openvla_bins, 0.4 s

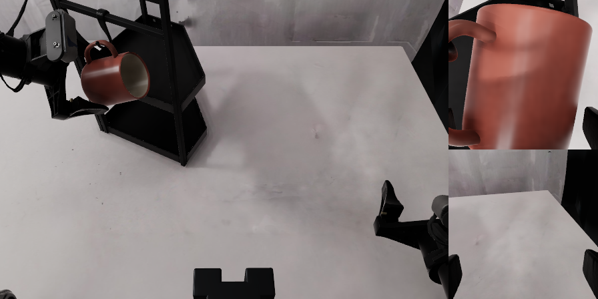R 299 67 533, 14 -63 76, 99 10 -10, 100. L -224 -120 630, 62 11 78, 17 95 -27, 100. Camera 638, 0 -62 -79

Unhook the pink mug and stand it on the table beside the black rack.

128 128 128 128 128 128 255 130 128 131 128 128 128 244
